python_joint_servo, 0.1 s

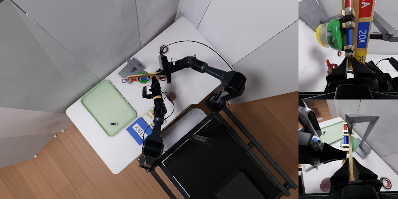R joints 14 92 -67 48 39 -75, 381 -98 232, 40 63 -67, 85 -52 2, 8. L joints -53 109 -59 -41 -36 -55, 374 -60 206, 83 -49 -29, 20 -23 95, 12. Camera 179 144 1284, 10 -9 -99, -65 -76 0
right.servo_j([0.240, 1.611, -1.166, 0.846, 0.677, -1.305])
right.gripper.move(0.008)
left.servo_j([-0.926, 1.908, -1.034, -0.720, -0.626, -0.958])
left.gripper.move(0.012)

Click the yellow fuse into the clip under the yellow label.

right.servo_j([0.239, 1.612, -1.167, 0.848, 0.680, -1.307])
right.gripper.move(0.000)
left.gripper.move(0.000)
